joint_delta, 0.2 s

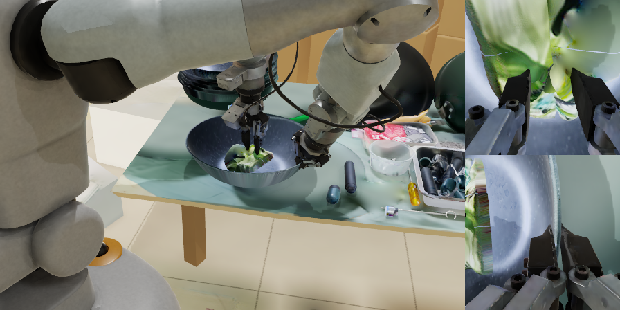R joints 55 33 -122 98 146 -16 2, 519 -240 73, 39 44 -81, -9 -86 -51, 5. L joints 150 91 -98 -59 11 -33 62, 549 -91 51, 9 -2 -100, 14 99 0, 28. Camera -386 -689 674, 71 50 -50, 58 -81 1

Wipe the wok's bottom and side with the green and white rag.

R500500500500500500500495 L507502502509506498494472
